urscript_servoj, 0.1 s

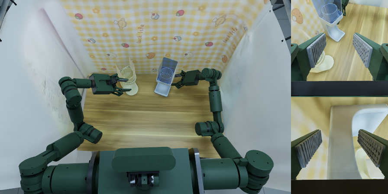R joints 143 -100 96 49 26 -82 -61, 610 -216 81, 28 61 -75, -91 42 0, 64. L joints -123 -110 113 -121 -28 117 24, 459 87 353, 26 -68 -68, -96 -27 -9, 50. Camera 30 -4 1302, 35 -1 -94, -3 -100 0
servoj([2.5015, -1.7451, 1.6815, 0.8612, 0.4474, -1.4366, -1.0717]) # right
rq_move(62) # right
servoj([-2.1480, -1.9266, 1.9772, -2.1099, -0.4964, 2.0474, 0.4268]) # left
rq_move(106) # left

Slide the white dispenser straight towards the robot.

servoj([2.5040, -1.7473, 1.6806, 0.8493, 0.4464, -1.4272, -1.0744]) # right
rq_move(59) # right
servoj([-2.1501, -1.9274, 1.9744, -2.0971, -0.5070, 2.0431, 0.4379]) # left
rq_move(107) # left
